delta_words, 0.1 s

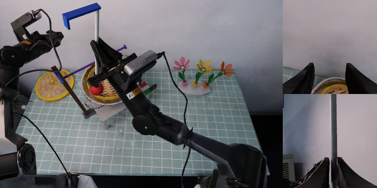R -106 293 308, -54 -50 67, 71 14 69, 8. L -318 431 490, 17 43 89, 90 -43 3, 39. Camera 849, 0 87 50, 100 0 0

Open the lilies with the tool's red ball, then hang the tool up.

R left 26 down 19 near 8 tipnear 2 tipright 1 close 8 L left 32 down 25 away 14 ccw 3 open 1
